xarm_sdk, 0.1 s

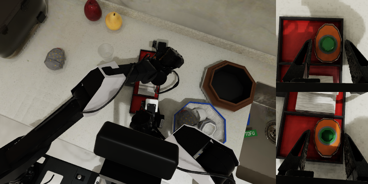R 320 0 28, 77 14 -63, 17 -99 -2, 48. L 521 30 32, 66 13 -74, 18 -98 -1, 48. Camera 156 0 781, 27 8 -96, 32 -95 1
right.set_servo_cartesian([320.0, 0.1, 28.5, -178.3, -51.2, 8.3])
right.set_gripper_position(400)
left.set_servo_cartesian([520.9, 29.7, 32.0, -179.1, -42.4, 9.5])
left.set_gripper_position(401)

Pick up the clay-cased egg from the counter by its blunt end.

right.set_servo_cartesian([316.4, -2.5, 33.3, -178.9, -50.9, 8.6])
right.set_gripper_position(393)
left.set_servo_cartesian([518.2, 29.5, 39.2, -178.6, -42.2, 9.1])
left.set_gripper_position(391)
